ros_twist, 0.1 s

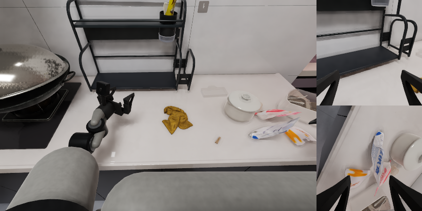R 307 -438 185, 36 20 -91, 75 52 41, 56. L 515 205 158, 90 -43 0, -43 -90 0, 90. Base. Camera 62 58 550, 69 0 -72, 0 -100 0

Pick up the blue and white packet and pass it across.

right_twist: {linear: {x: 0.000, y: 0.000, z: 0.000}, angular: {x: 0.00, y: 0.00, z: 0.00}}
right_gripper: {position: 0.055}
left_twist: {linear: {x: 0.000, y: 0.000, z: 0.000}, angular: {x: 0.00, y: 0.00, z: 0.00}}
left_gripper: {position: 0.089}
cmd_vel: {linear: {x: 0.052, y: -0.007}, angular: {z: 0.02}}
